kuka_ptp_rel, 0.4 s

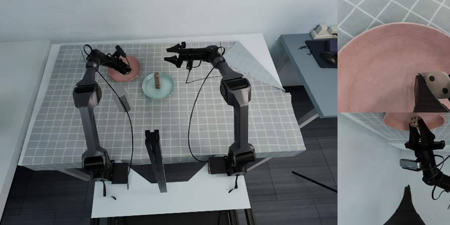R joints 9 131 -106 84 60 67, 515 -16 186, 28 92 -27, -96 26 -9, 49. L joints 6 143 -122 -42 62 77, 564 220 42, 31 -54 -78, -84 -54 4, 26. Camera -196 -7 937, 46 0 -89, -4 -100 -2

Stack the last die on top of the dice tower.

R: GRIP(50.0)
L: PTP_REL {A1 -0.69, A2 -1.28, A3 0.89, A4 -8.03, A5 2.74, A6 -10.44}
L: GRIP(0.0)
